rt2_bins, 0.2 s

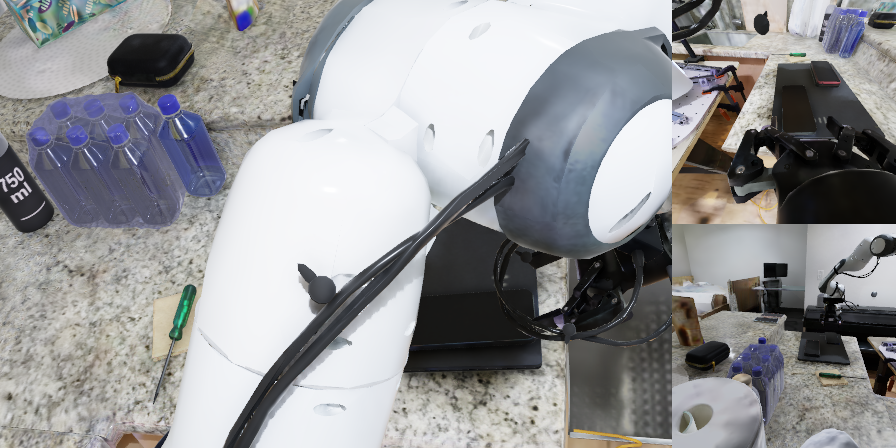R 418 -203 71, 3 88 -48, 100 -4 0, 87. Camera -144 -184 789, 69 21 -69, 6 -97 -24

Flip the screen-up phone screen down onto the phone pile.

0 128 128 128 128 128 128 1
